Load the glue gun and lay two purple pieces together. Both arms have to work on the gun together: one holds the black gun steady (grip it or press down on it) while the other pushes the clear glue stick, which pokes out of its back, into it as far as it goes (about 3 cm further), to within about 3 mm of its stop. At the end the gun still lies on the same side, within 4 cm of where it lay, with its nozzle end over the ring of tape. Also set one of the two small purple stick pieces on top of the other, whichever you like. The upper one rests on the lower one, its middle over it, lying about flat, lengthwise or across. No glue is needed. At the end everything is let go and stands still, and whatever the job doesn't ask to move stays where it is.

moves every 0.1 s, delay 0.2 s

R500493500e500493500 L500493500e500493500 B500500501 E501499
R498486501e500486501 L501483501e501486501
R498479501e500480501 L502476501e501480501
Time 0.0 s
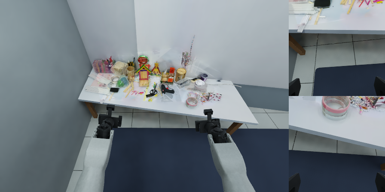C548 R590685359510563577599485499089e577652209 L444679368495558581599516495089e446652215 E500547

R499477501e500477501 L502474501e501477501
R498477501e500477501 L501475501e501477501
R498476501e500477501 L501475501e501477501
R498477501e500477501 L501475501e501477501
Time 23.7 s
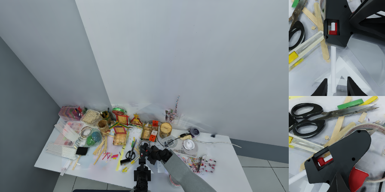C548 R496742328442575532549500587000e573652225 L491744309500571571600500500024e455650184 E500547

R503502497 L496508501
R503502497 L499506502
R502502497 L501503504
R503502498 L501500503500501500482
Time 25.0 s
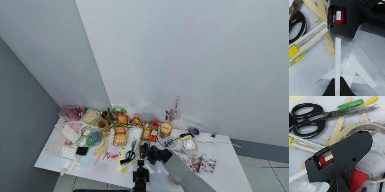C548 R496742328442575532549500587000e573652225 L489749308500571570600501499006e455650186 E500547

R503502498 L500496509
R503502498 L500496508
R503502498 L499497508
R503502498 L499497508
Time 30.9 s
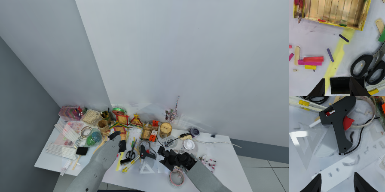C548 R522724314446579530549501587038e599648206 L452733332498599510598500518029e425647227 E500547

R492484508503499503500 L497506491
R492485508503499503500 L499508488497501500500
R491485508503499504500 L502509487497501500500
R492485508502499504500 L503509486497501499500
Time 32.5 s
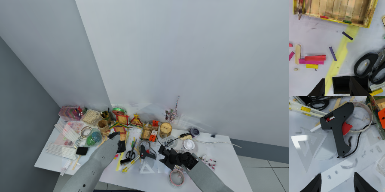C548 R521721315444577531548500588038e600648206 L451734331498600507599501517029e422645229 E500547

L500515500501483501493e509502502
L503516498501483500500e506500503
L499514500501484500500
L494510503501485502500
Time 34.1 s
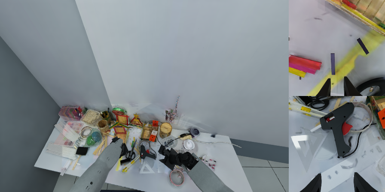C548 R521721315444577531548500588038e600648206 L452748329495600507588501548016e428647231 E500547

L497497503
L498498502
L498498502
L499498501
L499498500
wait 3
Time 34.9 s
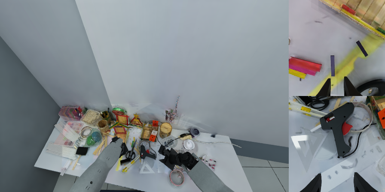C548 R521721315444577531548500588038e600648206 L452748330495600507587501549016e428647232 E500547

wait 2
L498500502
L496502504
L494502504
L496500504
L499499502
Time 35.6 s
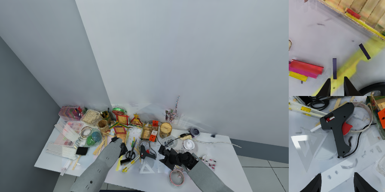C548 R521721315444577531548500588038e600648206 L450749330495600507587501549016e428647232 E500547

hold
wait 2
L501501500
L502503500
L501503500
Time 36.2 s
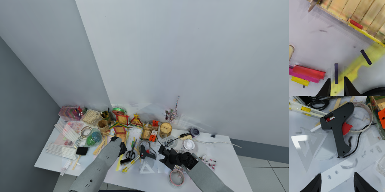C548 R521721315444577531548500588038e600648206 L449749331494600507587501549016e428647233 E500547

L502502500
L504502500
L504502500
L503501500
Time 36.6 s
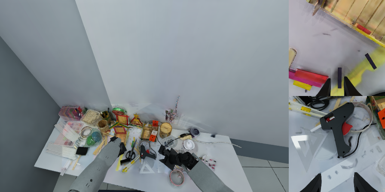C548 R521721315444577531548500588038e600648206 L448750331494600507587502549016e428647234 E500547

L503501501
L502501501
L503501500
L503500500
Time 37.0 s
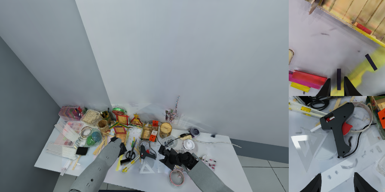C548 R521721315444577531548500588038e600648206 L449751331494600507587502549016e429647234 E500547

L503500500e497497502
L503500500e497497501
L502500500
hold
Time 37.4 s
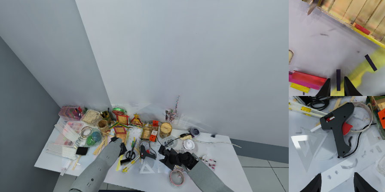C548 R521721315444577531548500588038e600648206 L449751331493600507587503549016e429647235 E500547

L502500499
L502500500
L502500500
L502500500
L502500499
L502500499
L502500500
L502500500
L502500500501500499490
L502500499501500499490
L503500501501500498495
L506500502
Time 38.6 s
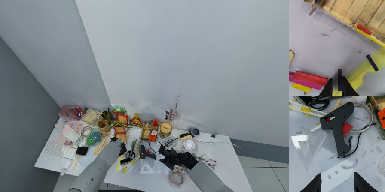C548 R521721315444577531548500588038e600648206 L448751331493600507587503548008e428646235 E500547

L505500502
L504500501
L504497501
L504494500
L504491501
L502489500
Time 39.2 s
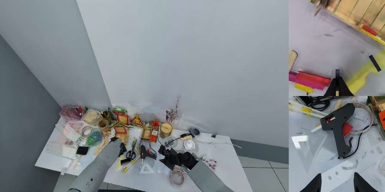C548 R521721315444577531548500588038e600648206 L448751331494600507588502548003e428646235 E500547

L500489500500507501500
L499490499500515501500
L496490500500520501500
L495489502500520501500
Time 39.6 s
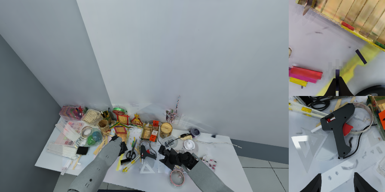C548 R521721315444577531548500588038e600648206 L451748332496600509590500544003e426646234 E500547

L494486507501519502500e470483514
L495486509501519502500e469481518
L493486510501519501500
L491486511501519501500
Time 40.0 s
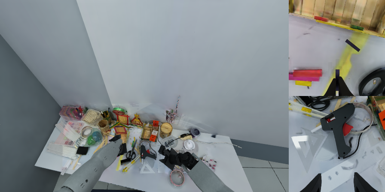C548 R521721315444577531548500588038e600648206 L452746331499600509599500517003e417642237 E500547

L492488511501519502500
L495489510501519502500e475476526
L497491510501519501500e476474528
L496489513501519501500
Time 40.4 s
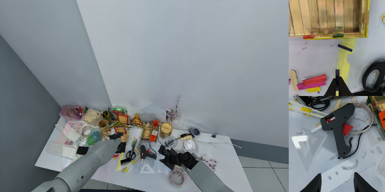C548 R521721315444577531548500588039e600648206 L451743334501600510600500490003e409636244 E500547

L490487519503519503500
L492489518502518502500
L495495513501519502500e490475530
L495498513501518502500e492476531
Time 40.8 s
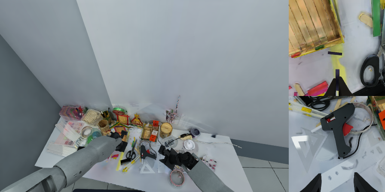C548 R521721315444577531548500588039e600648206 L453740338505599510593499463003e404629253 E500547

L496501512502520501500e495478529
L493500515503520501500
L493499514502510501500
L495501509501502501500
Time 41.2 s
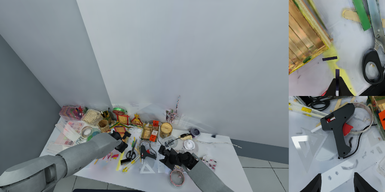C548 R521721315444577531548500588039e600648206 L454743338508599507579498439003e402622263 E500547

L499505503
L502508498
L502509496
L500507496e502496506
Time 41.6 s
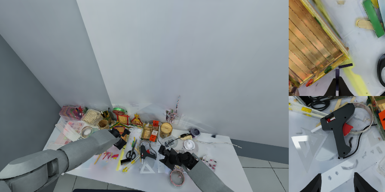C548 R521721315444577531548500588039e600648206 L452743343507599509576500435003e403620266 E500547

L499504497e500495505
L498500499
L498495505
L499496503
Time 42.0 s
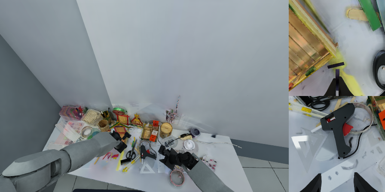C548 R521721315444577531548500588039e600648206 L452747339508599507576498435003e405621267 E500547

L498498500
hold
hold
hold
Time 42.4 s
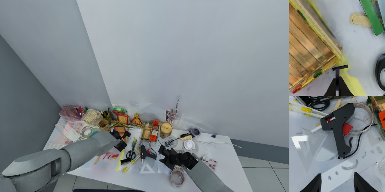C548 R521721315444577531548500588039e600648206 L452746341508599508576499435003e405620268 E500547

L502501500
L503502501
L505503500
L508504500
L506504500
L504504500
L502502499
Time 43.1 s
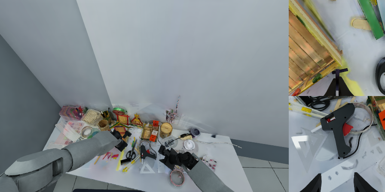C548 R521721315444577531548500588039e600648206 L453747342507599508576500435003e406621268 E500547

L500501498e500496504
Le500496504
hold
L501498503
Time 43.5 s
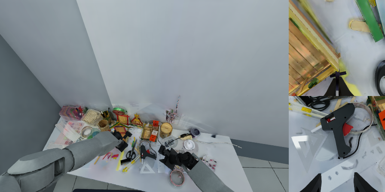C548 R521721315444577531548500588039e600648206 L454749341507599508576500435003e407621269 E500547

hold
hold
hold
hold
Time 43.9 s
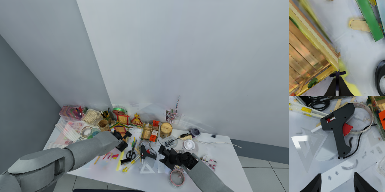C548 R521721315444577531548500588039e600648206 L454748341507599508576500435003e407621269 E500547

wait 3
L499501500
L498504500
L498504500
L500503499
L501502499
hold
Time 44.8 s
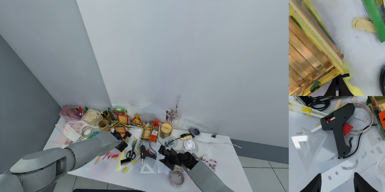C548 R521721315444577531548500588039e600648206 L453750342507599509576500436003e408621269 E500547

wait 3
L502500497
L504500495
L504500496
L502500497
hold
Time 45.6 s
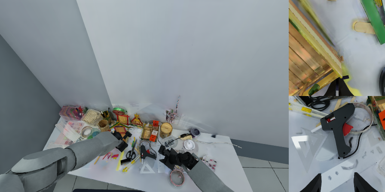C548 R521721315444577531548500588039e600648206 L454750342507599509576500435003e408622269 E500547

hold
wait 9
L500498500500500500510
L500498500500500500510
L501498501501500500507
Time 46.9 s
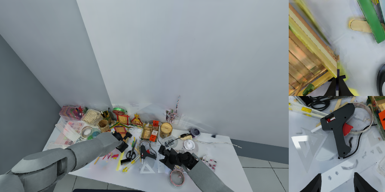C548 R521721315444577531548500588039e600648206 L454750341507599508576500435005e408622269 E500547

L501499500
hold
hold
L500498501
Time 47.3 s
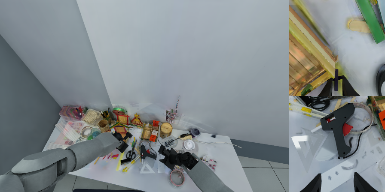C548 R521721315444577531548500588039e600648206 L454751341507599509576500435012e408622269 E500547

L500492501
L500486501
L498475500503500498514
L494466500506500496514
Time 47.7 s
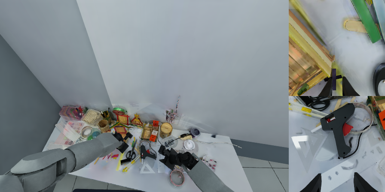C548 R521721315444577531548500588039e600648206 L455750340508599509576500434012e407621268 E500547

L489463495507499494508
L483465491508499494500
L486481490504499497500
L490495493
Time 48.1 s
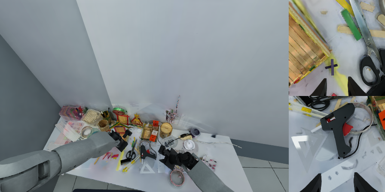C548 R521721315444577531548500588039e600648206 L456737341515597517575500434025e397616265 E500547

L499500498
L505499500
L503499499
hold
